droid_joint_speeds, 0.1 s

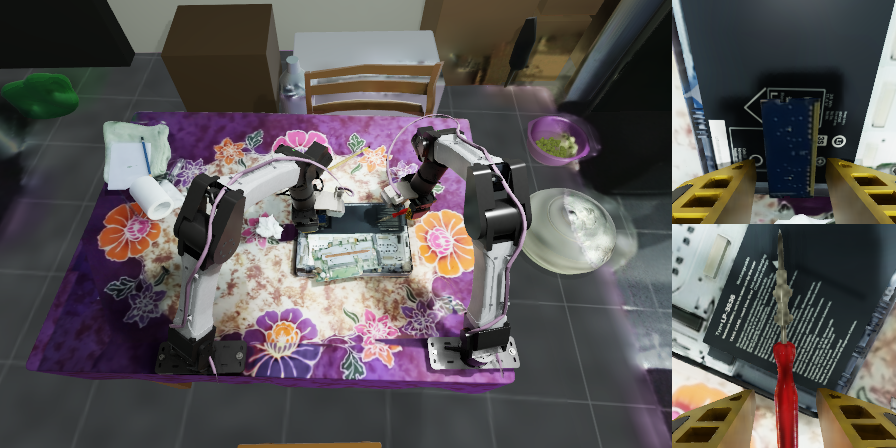R joints 10 124 94 -65 -19 -107, 372 -191 43, -15 31 -94, 90 44 0, 37. L joints -34 124 96 -59 3 54, 348 70 41, 1 -7 -100, -100 -5 -1, 43. Camera -154 -2 896, 49 0 -87, -1 -100 -1

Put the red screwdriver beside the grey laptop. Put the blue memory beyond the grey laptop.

[0.00, 0.01, 0.02, 0.00, 0.00, 0.00, 0.98, 0.00, 0.00, 0.00, 0.01, 0.01, 0.00, 0.78]
